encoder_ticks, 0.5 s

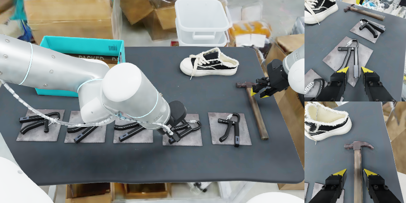R joints -21 81 -25 107 -59 50 101, 830 -471 54, 24 28 -93, -1 -96 -29, 43. L joints 118 40 13 112 97 64 -111, 641 -108 56, 23 -37 -90, -85 -53 0, 31. Camera 141 -4 849, 63 -3 -77, -2 -100 2
1809,2966,1769,3268,1375,2615,3192,43,3390,2506,2194,3319,3153,2781,789,31

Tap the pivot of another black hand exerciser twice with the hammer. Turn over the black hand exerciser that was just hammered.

1811,2964,1766,3267,1373,2618,3192,42,3387,2491,2202,3308,3161,2786,781,32
